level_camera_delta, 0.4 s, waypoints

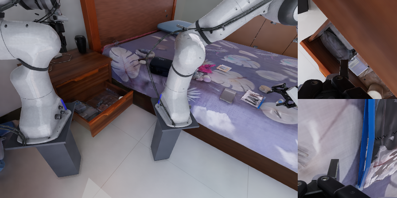R 828 461 662, -12 83 55, -61 -50 62, 88. L -516 409 896, 16 94 -32, -21 34 92, 66. Camera 895, 8 64 77, 99 -12 0

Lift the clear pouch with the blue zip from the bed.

R507508505501501500501 L500500500500500500501
